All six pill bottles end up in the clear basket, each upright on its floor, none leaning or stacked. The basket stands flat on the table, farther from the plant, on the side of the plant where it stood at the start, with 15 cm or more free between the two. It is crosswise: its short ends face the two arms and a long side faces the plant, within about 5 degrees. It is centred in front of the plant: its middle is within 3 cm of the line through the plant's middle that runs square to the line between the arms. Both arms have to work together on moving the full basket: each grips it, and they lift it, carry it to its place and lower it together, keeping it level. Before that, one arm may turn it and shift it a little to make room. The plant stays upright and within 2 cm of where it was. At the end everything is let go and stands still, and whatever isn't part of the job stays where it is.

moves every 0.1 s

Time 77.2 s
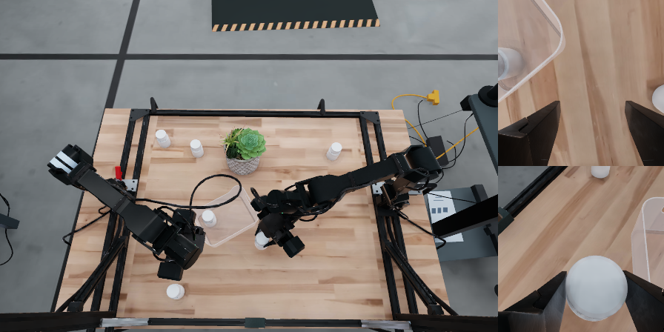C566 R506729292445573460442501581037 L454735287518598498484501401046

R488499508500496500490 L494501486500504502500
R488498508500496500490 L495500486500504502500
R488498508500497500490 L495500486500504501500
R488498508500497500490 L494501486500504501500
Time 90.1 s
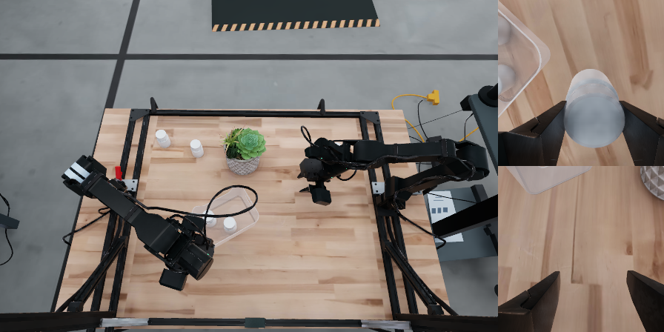C566 R541739339443582493496505600047 L458730282508600498472500404036

R512500510500506499500 L505498507499498500490
R512500510500506499500 L505498507
R509500509500505499500 L504498506
R509500509500505499500 L504498506
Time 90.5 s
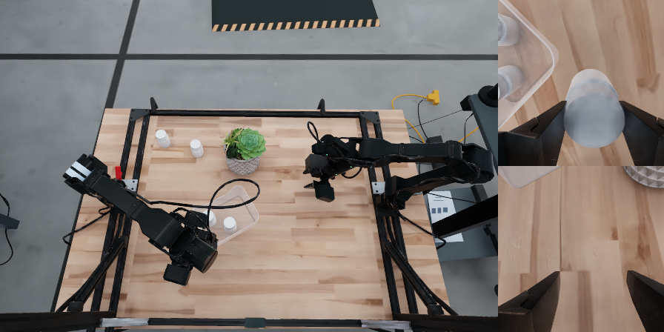C566 R545739343444583497502505600047 L460729284508600498474500403036

R510500510500506499500 L504499506500499500490
R511500511500506499500 L504498507
R511500511500506499500 L504498507
R511500511501506499500 L505498507500499500490
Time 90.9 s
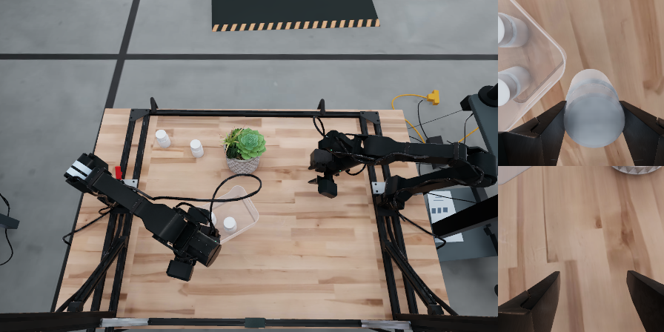C566 R550739347445583502511505599047 L461729287508600498475500403036

R511500511500506499500 L505498507
R509500510500505499500 L504498506500499500490
R509500510500505499500 L504499506
R510500510500505499500 L504500507500499500490
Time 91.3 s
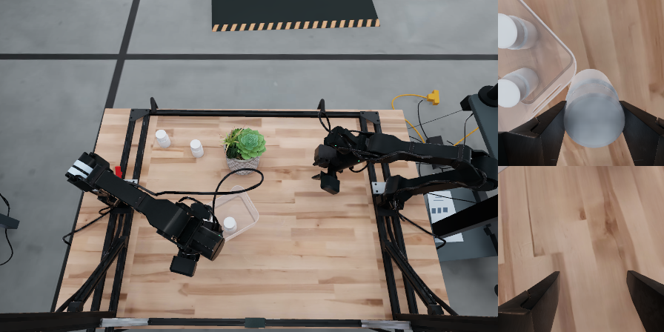C566 R553739351446584506519505598047 L463728290508600498476500403036

R511500511500506499500 L504499507
R510500511500506499500 L504499507500499500490
R511500511501506499500 L505499507
R511500511501505499500 L505499506500498500490
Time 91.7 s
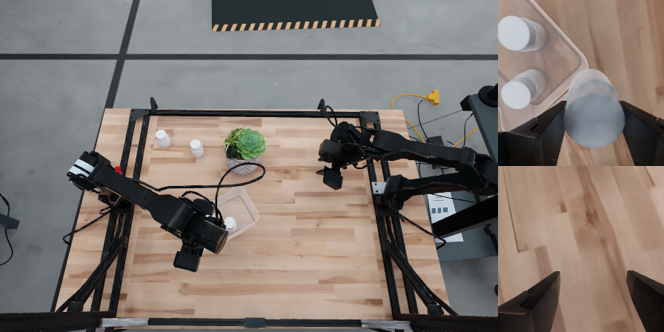C566 R558739356448585511527504596047 L465728293508600498478500402036

R510500511500505499500 L505499506
R506500507500504499500 L503499504
R506500507500503499500 L502500504
R509499509500504499500 L503500505
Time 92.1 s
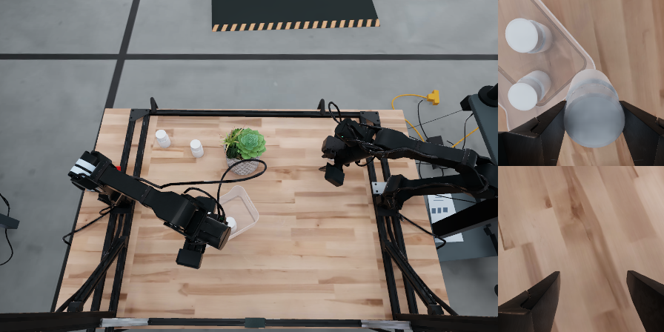C566 R561739359450586514532504595047 L466728294508600498479500402036

R511499512500505499500 L503500506
R510499511501505500500 L503500506500499500490
R510499511501505500500 L503499505
R510500510500505499500 L504499505
